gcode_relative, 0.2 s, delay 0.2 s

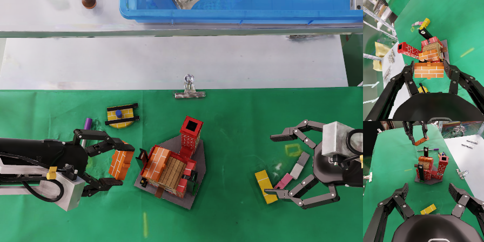R 409 -138 218, 9 80 -59, 99 -14 -4, 92. L 413 123 166, 13 -76 -64, -78 32 -54, 68. Camera 249 10 891, 33 1 -94, 2 -100 0

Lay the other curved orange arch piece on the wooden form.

T1 G91 G1 X-1.6 Y9.1 Z3.5 A6.5 B14.0 C-7.6 S92.3
T2 G91 G1 X-7.4 Y-32.0 Z23.5 A-7.9 B-10.6 C-2.4 S54.6
